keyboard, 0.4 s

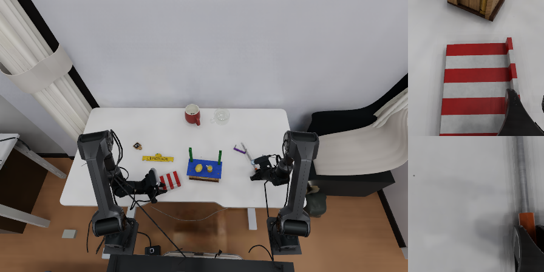R 272 1076 443, -19 86 47, 93 0 37, 11. L -200 1038 343, 69 70 20, 36 -9 -93, 25. Camera 1090, -1 85 52, 100 1 0

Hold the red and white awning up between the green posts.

R> x11 L> d9 f9 w3 x1
